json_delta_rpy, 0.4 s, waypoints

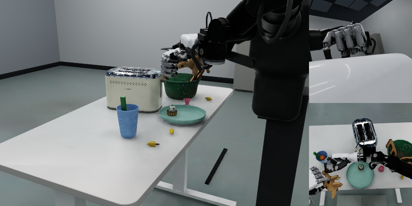R 303 173 230, -66 67 35, 64 74 -22, 16, tips -45 125 183, -48 165 202, -49 123 148, -68 130 137, -88 137 128. L 238 154 240, 0 -73 -69, 54 -58 61, 10, tips 37 118 189, 39 166 199, 43 125 148, 65 130 141, 85 134 133. Camera -102 1095 403, 46 -83 -31, -88 -48 0

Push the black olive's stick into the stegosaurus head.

{"right": {"rotation": {"roll": 0.0, "pitch": 0.0, "yaw": 0.1}, "grip": 0.41, "thumb": {"thumb_x": -0.2, "thumb_y": -3.3, "thumb_z": 1.6}, "index": {"index_x": 1.1, "index_y": 8.2, "index_z": 1.0}}, "left": {"position": {"x": -0.3, "y": -1.0, "z": 1.4}, "rotation": {"roll": -0.2, "pitch": -0.2, "yaw": -0.1}, "grip": 0.00, "thumb": {"thumb_x": 0.0, "thumb_y": -0.1, "thumb_z": 0.0}, "index": {"index_x": 0.0, "index_y": -0.4, "index_z": -0.1}}}
